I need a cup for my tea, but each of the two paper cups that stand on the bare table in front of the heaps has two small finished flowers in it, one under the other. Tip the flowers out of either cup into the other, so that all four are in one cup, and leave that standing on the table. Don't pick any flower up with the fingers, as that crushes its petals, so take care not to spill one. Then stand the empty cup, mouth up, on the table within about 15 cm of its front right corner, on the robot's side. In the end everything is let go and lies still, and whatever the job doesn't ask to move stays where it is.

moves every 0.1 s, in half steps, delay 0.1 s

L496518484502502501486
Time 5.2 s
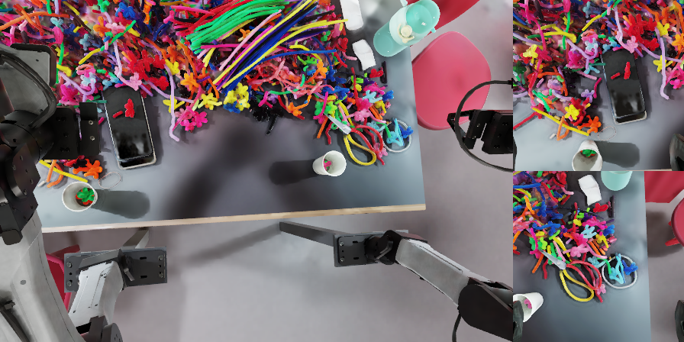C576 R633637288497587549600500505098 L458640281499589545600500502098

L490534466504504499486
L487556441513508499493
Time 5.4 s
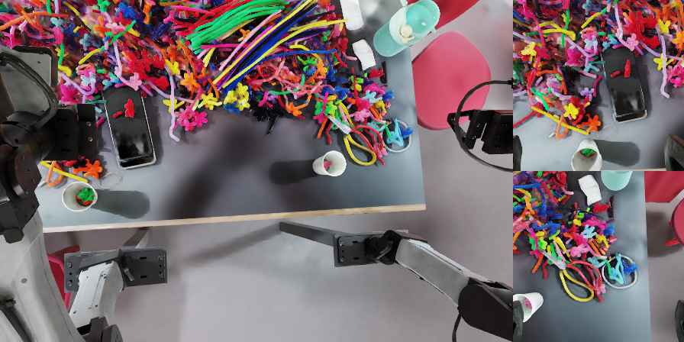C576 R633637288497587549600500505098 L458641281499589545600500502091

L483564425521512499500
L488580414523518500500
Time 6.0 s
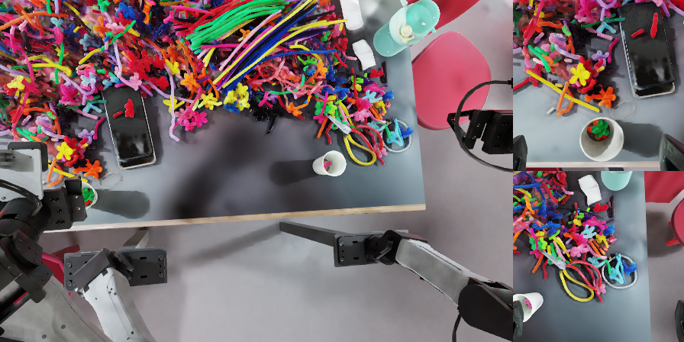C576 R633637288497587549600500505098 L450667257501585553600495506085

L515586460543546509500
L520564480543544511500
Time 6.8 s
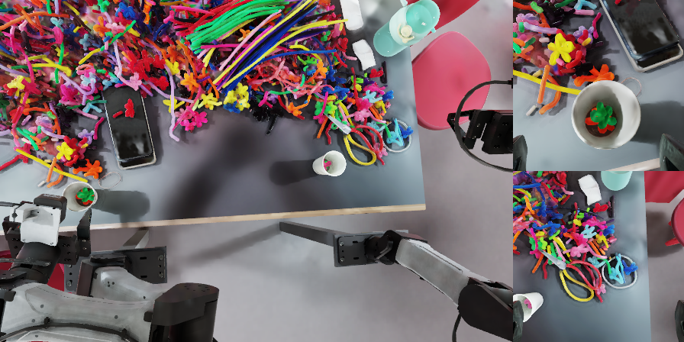C576 R633637288497587549600500505098 L450686247512572568599498485085

L504494509510504503500
L502494507508502502500
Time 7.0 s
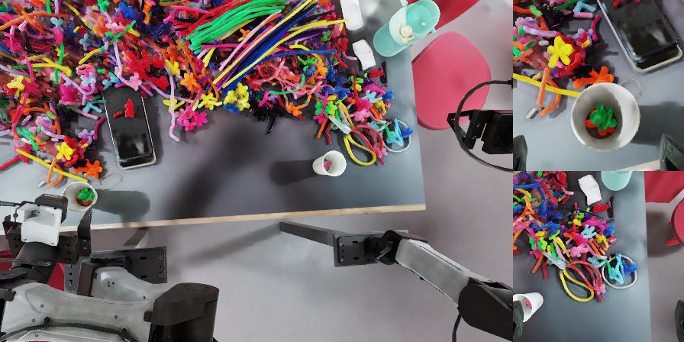C576 R633637288497587549600500505098 L450686248512572569599498484085

L503496505
hold
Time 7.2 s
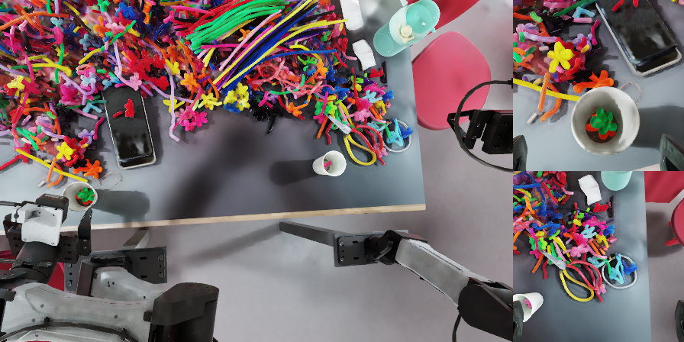C576 R633637288497587549600500505098 L451685248513570570598499483085

hold
hold
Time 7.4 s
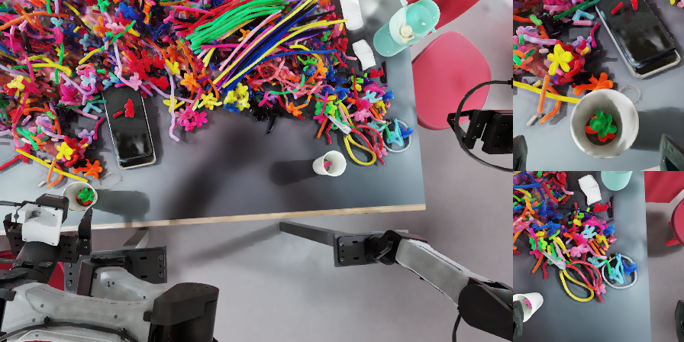C576 R633637288497587549600500505098 L451685249513569571598499483085

hold
L505518505511502497500
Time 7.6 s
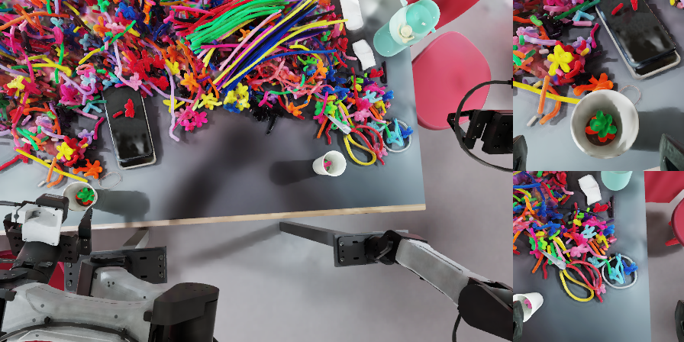C576 R633637288497587549600500505098 L451685249513569571598499483085

L511536513524506494500
L513556522528508495500
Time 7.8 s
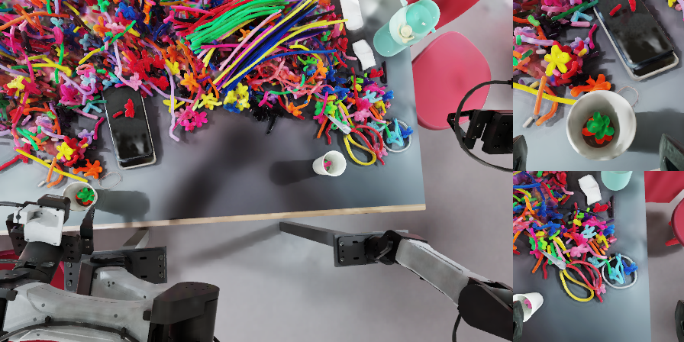C576 R633637288497587549600500505098 L451686249514568572599498483085

L508562531529510499500
L508558531521506499500
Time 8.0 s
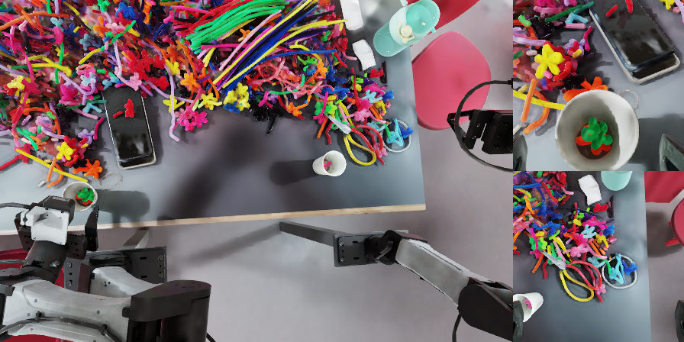C576 R633637288497587549600500505098 L452693250516562577598498481085

L513550528513504497500
L513538522506502493500
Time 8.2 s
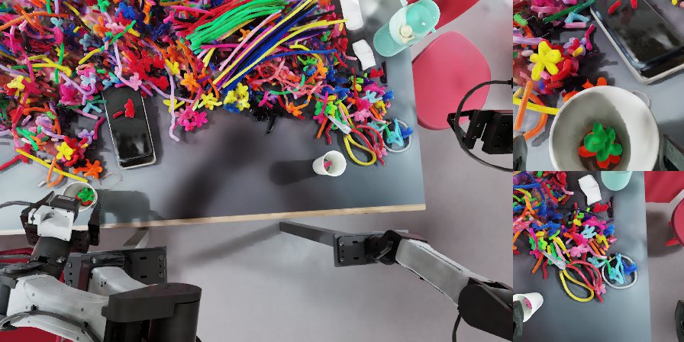C576 R633637288497587549600500505098 L452699253516558580598502479085

L512530518501498488500
L508516510499498487495
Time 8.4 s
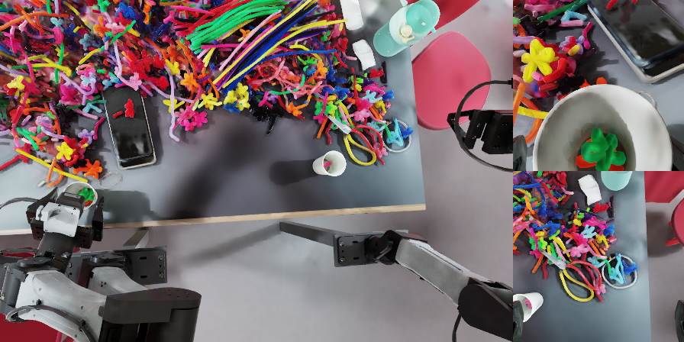C576 R633637288497587549600500505098 L453702254516557581597504478085

L507506506499498489495
L501500502500498494494
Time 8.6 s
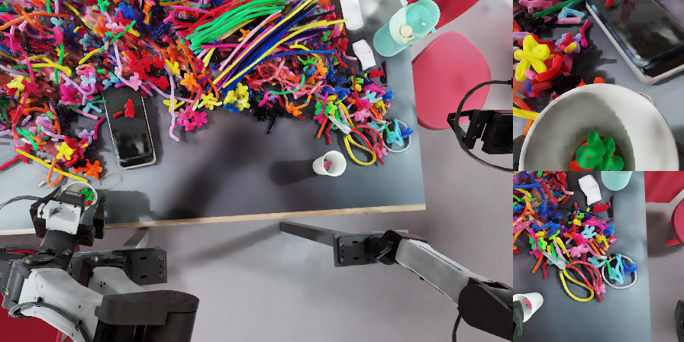C576 R633637288497587549600500505098 L454704255517556581598500479081

L501500502499500496494
L501500502501500498494
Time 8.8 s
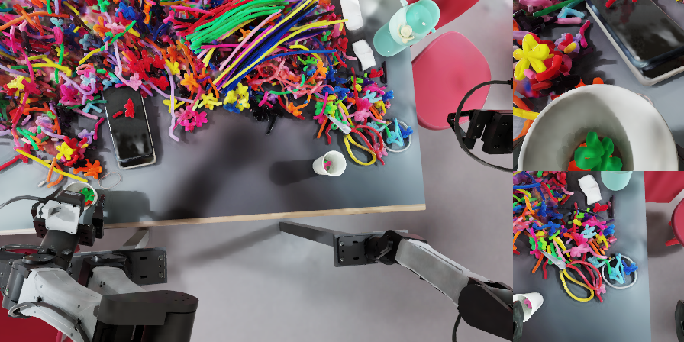C576 R633637288497587549600500505098 L454704255518556581598499479079

L501500502501500498494
L501500502501500498494
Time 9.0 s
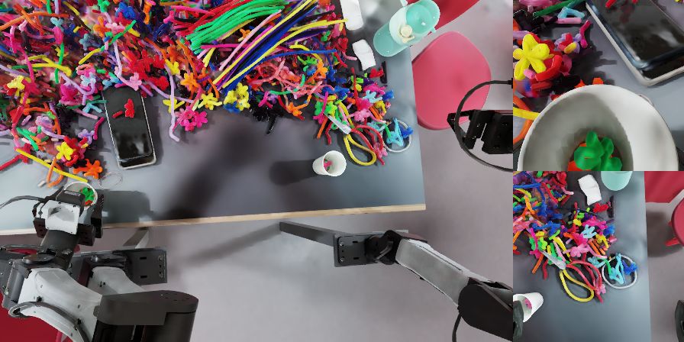C576 R633637288497587549600500505098 L454704255518556581598499479073

L499502502500500500494
L499502502500500500494
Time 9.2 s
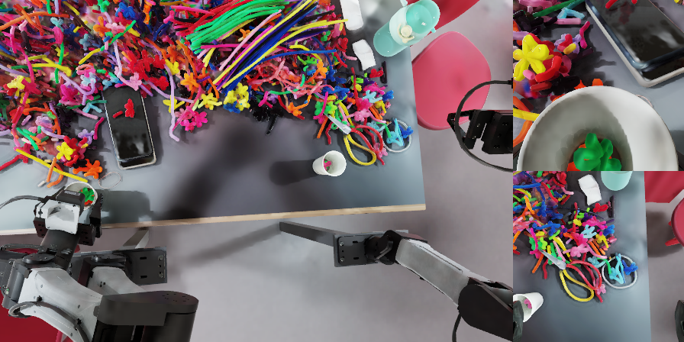C576 R633637288497587549600500505098 L454704255518556581598498479070

L500502500500500500494
L500500500500500500494
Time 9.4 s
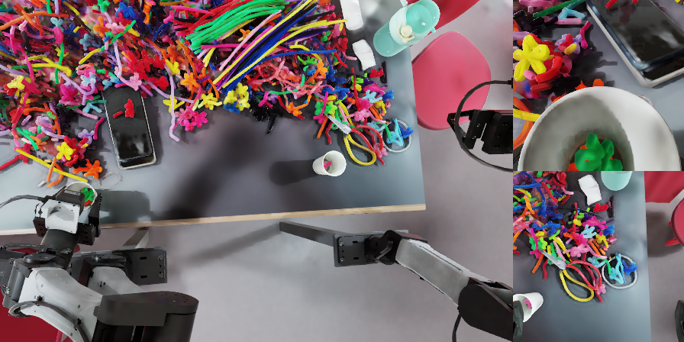C576 R633637288497587549600500505098 L454704255518556581598499479064

L500500500500500500494
L500500500500500500494
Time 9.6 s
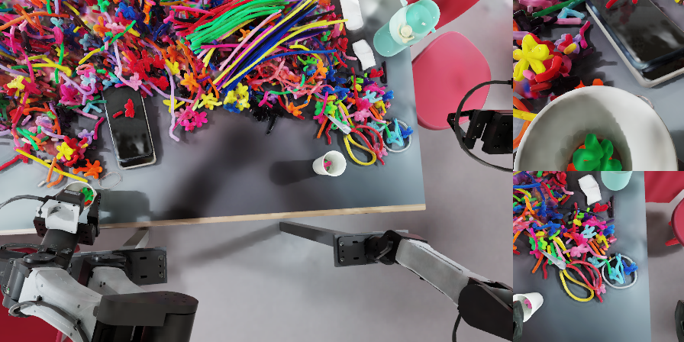C576 R633637288497587549600500505098 L454704255518556581598498479061

L500500500500500500494
L500500500500500500494
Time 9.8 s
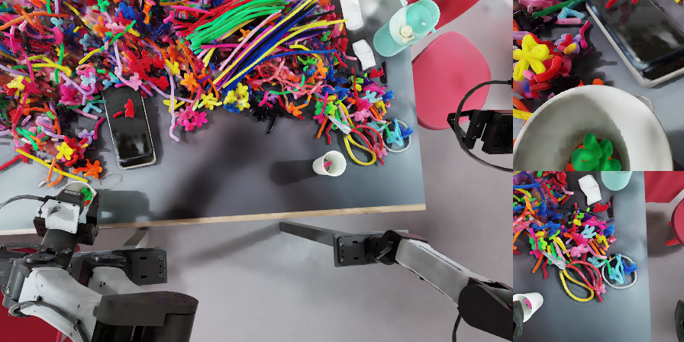C576 R633637288497587549600500505098 L454704255518556581598498479056

L500500500500500500494
L500500500500500500495
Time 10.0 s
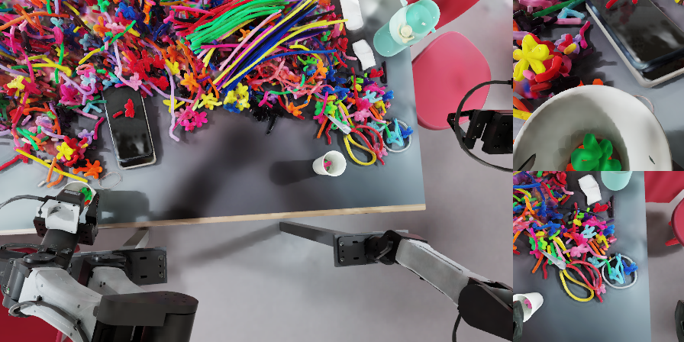C576 R633637288497587549600500505098 L454704255518556581598498479055

L500500500500500500495
L500500500500500500507
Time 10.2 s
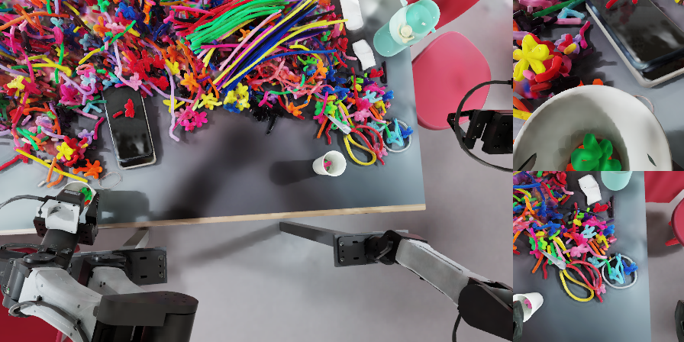C576 R633637288497587549600500505098 L454704255518556581598498479055

hold
hold
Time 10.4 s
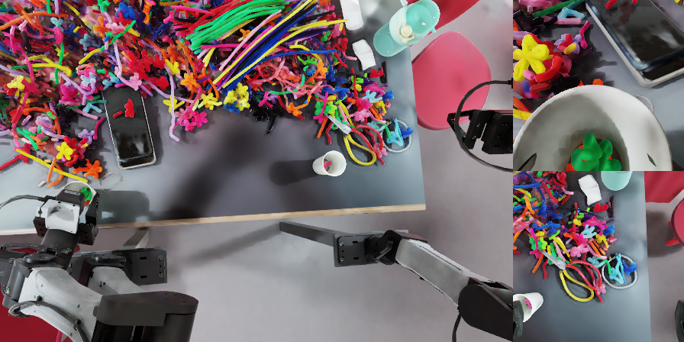C576 R633637288497587549600500505098 L454704255518556581598498479055

hold
L501476502500504500500
L505452505500510500500
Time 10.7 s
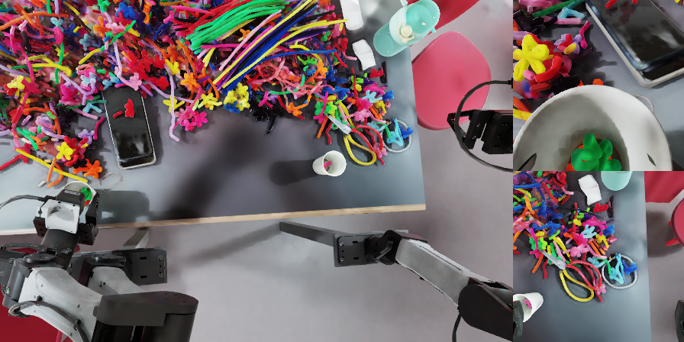C576 R633637288497587549600500505098 L454704255519556581598498479055

L512428516501532504500
L511412528505550514500
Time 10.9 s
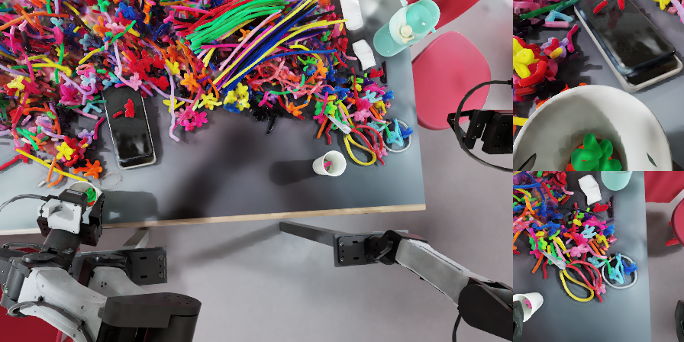C576 R633637288497587549600500505098 L457701255524556579597492476055

L534422534506566516500
L555436535508576517500
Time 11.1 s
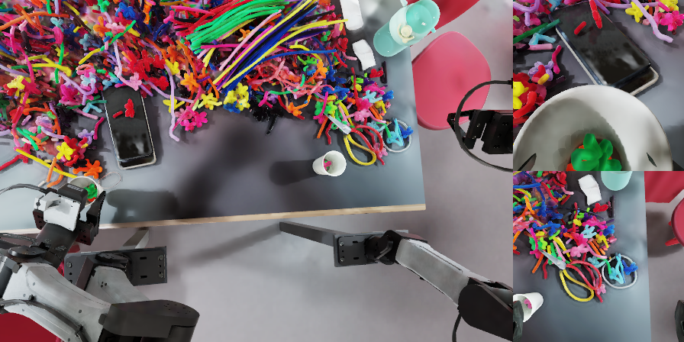C576 R633637288497587549600500505098 L459695257532555577594492466055

L579450536507578512500
L594456537507578512500
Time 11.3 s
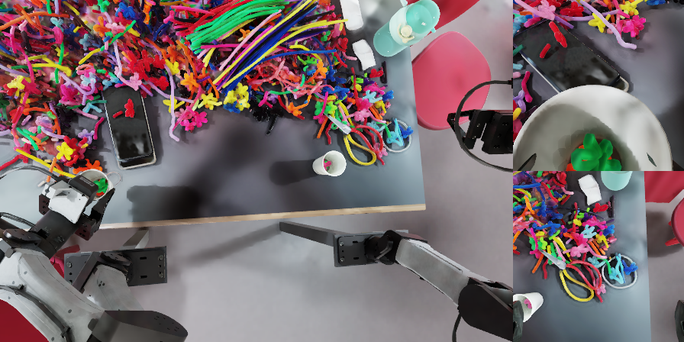C576 R633637288497587549600500505098 L464691260548555568584493447055

L611464536506576508500
L618468538503570505500
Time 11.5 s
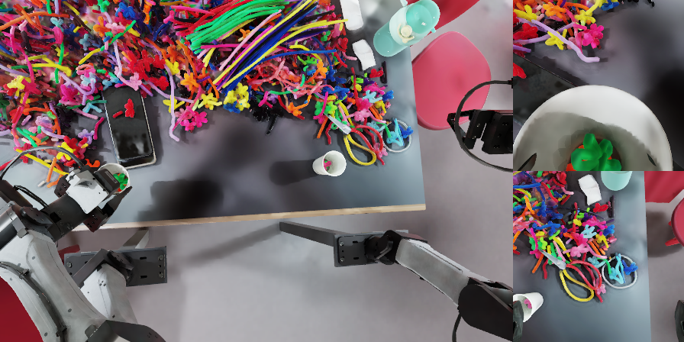C576 R633637288497587549600500505098 L476687263566555551563497423055

L622472539499564502500
L627474538496558499500
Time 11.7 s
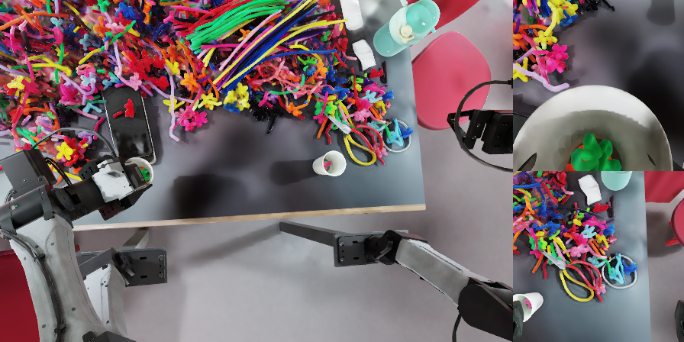C576 R633637288497587549600500505098 L485686265573556540548500412055

L627476538494554498500
L628478538494552500500
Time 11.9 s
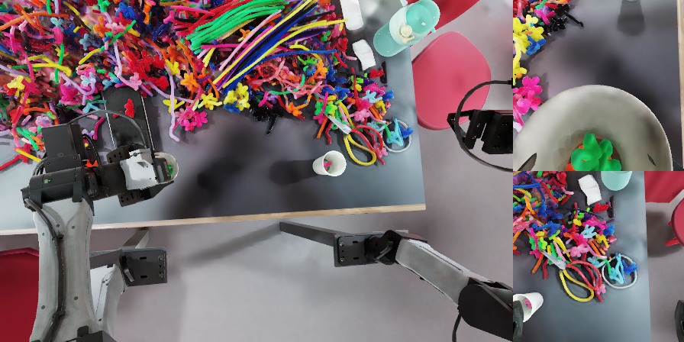C576 R633637288497587549600500505098 L499685267581555520524500403055

L630480541498550501500
L632482541501550502500
